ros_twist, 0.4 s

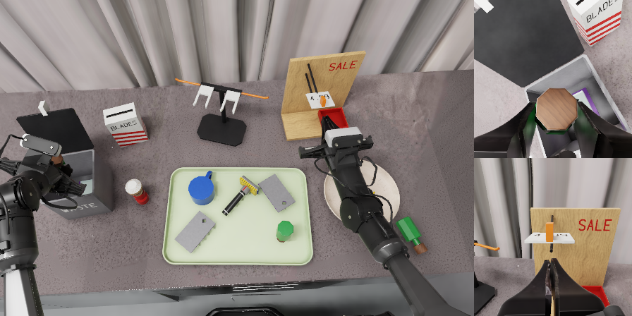R 426 -212 217, 99 13 -8, 13 -99 0, 0. L 341 397 198, 62 20 -76, -23 -88 -42, 36. Camera 17 -8 848, 46 0 -89, -3 -100 -2

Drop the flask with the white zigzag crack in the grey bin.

right_twist: {linear: {x: 0.000, y: 0.000, z: 0.000}, angular: {x: 0.00, y: 0.00, z: 0.00}}
right_gripper: {position: 0.000}
left_twist: {linear: {x: -0.004, y: 0.003, z: -0.037}, angular: {x: -0.03, y: 0.03, z: 0.00}}
left_gripper: {position: 0.025}
